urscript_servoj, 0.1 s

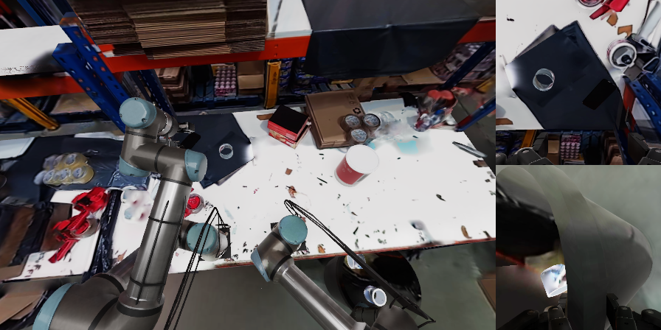R joints -230 -161 -100 -16 132 -190, -385 -554 451, 49 -45 -75, -54 51 -67, 46. L joints 71 -127 112 -103 -82 -15, 372 236 1171, 49 -1 -87, 3 100 1, 88. Camera -146 -6 1815, 47 -2 -88, -9 -100 -2
servoj([-4.0226, -2.8180, -1.7482, -0.2735, 2.2967, -3.3188]) # right
rq_move(121) # right
servoj([1.2452, -2.2160, 1.9484, -1.7912, -1.4251, -0.2602]) # left
rq_move(0) # left

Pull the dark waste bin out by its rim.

servoj([-4.0634, -2.8058, -1.7288, -0.3309, 2.2945, -3.3716]) # right
rq_move(173) # right
